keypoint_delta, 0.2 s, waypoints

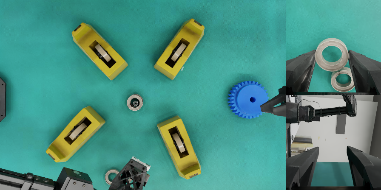R 239 488 -16, -96 -12 -24, 14 -99 -7, 37. L -23 675 -209, 20 97 -10, -44 -1 -90, 40. Camera 722, 0 100 2, 100 0 0

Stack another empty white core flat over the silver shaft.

R498502502501508501500499502 L500455541516499507502498498
